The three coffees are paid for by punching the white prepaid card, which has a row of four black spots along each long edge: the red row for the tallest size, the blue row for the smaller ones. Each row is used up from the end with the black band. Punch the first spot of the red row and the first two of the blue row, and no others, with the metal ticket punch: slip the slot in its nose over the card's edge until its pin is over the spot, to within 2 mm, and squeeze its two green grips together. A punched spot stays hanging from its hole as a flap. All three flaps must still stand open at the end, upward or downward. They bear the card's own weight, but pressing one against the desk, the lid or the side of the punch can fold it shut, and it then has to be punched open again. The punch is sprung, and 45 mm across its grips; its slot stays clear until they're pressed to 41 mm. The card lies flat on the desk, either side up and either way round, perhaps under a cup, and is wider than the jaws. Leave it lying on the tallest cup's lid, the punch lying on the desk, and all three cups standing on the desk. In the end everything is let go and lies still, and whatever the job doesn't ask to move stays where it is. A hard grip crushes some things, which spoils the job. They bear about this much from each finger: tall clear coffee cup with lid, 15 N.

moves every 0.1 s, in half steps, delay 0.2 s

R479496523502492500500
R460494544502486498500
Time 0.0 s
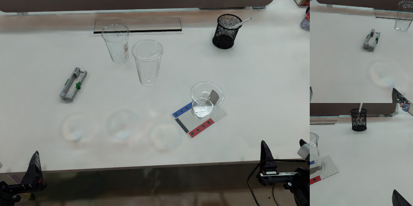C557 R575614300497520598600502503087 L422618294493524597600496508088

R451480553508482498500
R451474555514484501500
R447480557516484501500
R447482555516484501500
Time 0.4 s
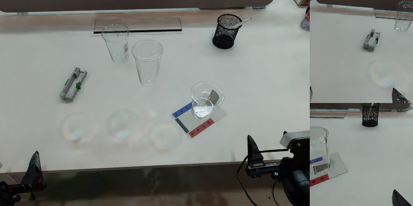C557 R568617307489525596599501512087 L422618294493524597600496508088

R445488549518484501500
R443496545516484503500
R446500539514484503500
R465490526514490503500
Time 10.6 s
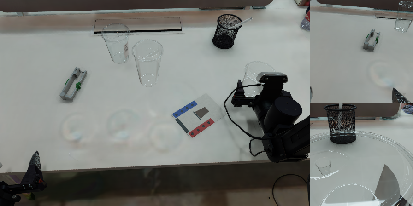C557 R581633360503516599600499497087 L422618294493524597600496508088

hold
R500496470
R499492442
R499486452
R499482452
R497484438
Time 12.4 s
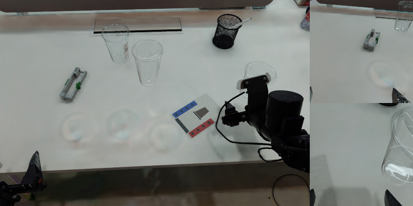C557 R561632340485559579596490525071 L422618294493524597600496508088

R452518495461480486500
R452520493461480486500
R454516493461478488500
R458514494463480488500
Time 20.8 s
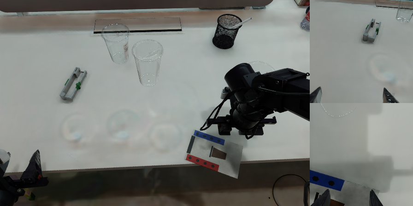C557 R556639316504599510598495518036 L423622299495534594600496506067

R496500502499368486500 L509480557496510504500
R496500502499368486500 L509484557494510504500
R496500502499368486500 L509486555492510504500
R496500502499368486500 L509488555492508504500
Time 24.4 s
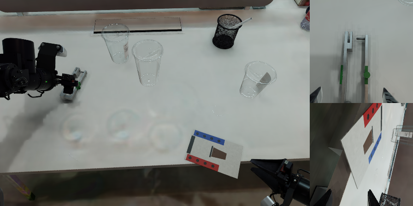C557 R567644294432541561469409527035 L431633359515578561597500475067

R494494500502498506500 L502496502
R496496500
hold
hold
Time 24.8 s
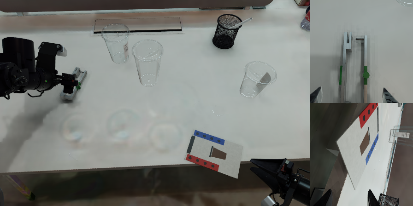C557 R566643294430539561471408526035 L431632360516578561597500475067

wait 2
R490510497502494502500 L503528510
R478522497504486506500 L507554522
R476522499508484504500 L509560527500502500500
R474514503510482505500 L507552526
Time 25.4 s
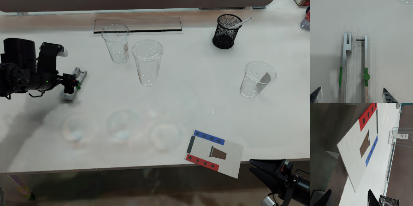C557 R564645293427536558473407525035 L432637361516579560597499475067

R470510502510480507500 L506546528
R466504500510482507500 L505528518
R466502500508482506500 L503508510
R466500502508484506500 L500498506
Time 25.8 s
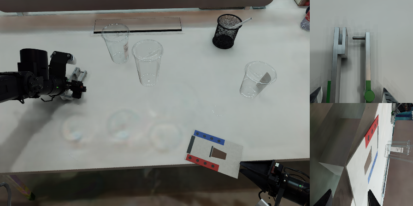C557 R560648293420531551475405518035 L433646364517579559596499474067

R466500500506484508500
R480498499504492504500
R494498500
R498500500498500502465 L500500502502500500472
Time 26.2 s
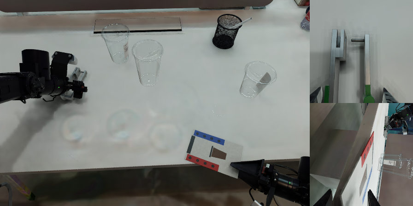C557 R554648293414526544477403511035 L433647365517578560596500473067

R500500500500500500465 L500500502500500500472
R498500498500500500480 L498502500500500500485
R500506498
R504516500492502492500
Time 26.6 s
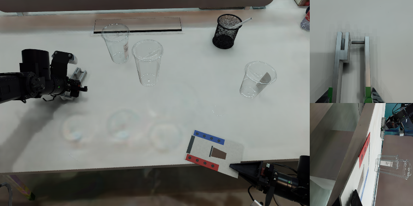C557 R553646294412522543480402509004 L433646366517578561596500473043

R504516500492502492500
R504518498492502492500 L500502498500500500507
R504516500494502492498
R504516500494502492498
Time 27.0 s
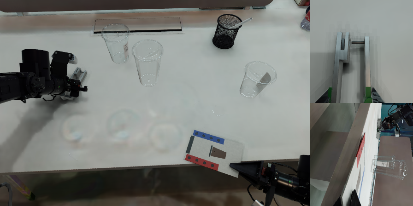C557 R553645294412521543481402508003 L433646366517578561596500473043

R504504500494502492498 L500490498
R504492500494502494498 L500478498
R504466500496502494498 L500452496
R502442500 L500426502
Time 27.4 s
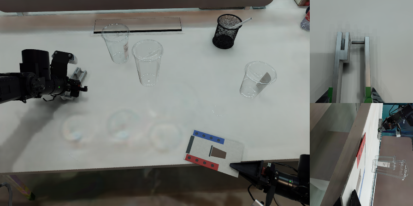C557 R553645294413523542478403509003 L433646365517578560596500473043

R498452498 L500436508
R494468498501498514498 L500464508
R492474498505498516498 L500488502
R492474498505496514498 L500488504
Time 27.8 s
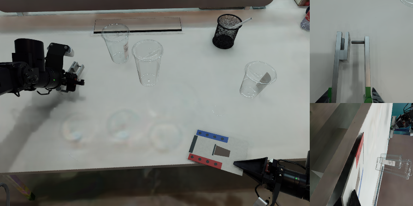C557 R554641294416532543471405513003 L433638365517578560596500473043

R492474500505496514498 L502486506
R492476500507496514498 L502486506
R492476500507498514498 L500488506
R494478502507498512499 L500488506
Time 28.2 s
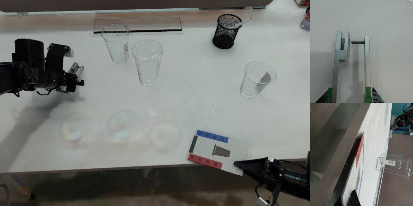C557 R554641293415531543472405514003 L433639364517579559596499473043

R494480502505498510499 L500490506
R496486502506498506499 L500494504
R498492502
R498494500
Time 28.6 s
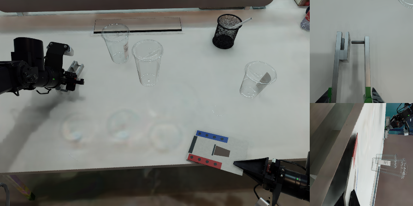C557 R553639293414527543476404513001 L433637365517578560596500473043

R498494500
R498496500
R500496500
hold
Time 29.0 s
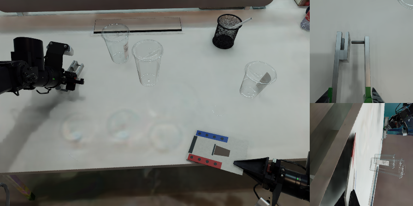C557 R553638293414526543477403512001 L433637365517578560596500473043

hold
hold
hold
hold
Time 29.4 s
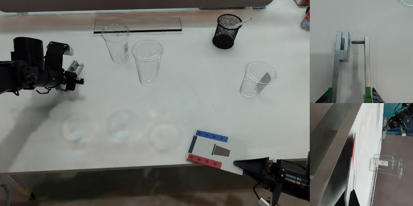C557 R553638293413525543477403511001 L433637365517578560596500473043

hold
hold
R490484505500498502500 L499486474497500490500
R479466511500496504500 L501470448493498478500
R477462513 L505470438492500471500
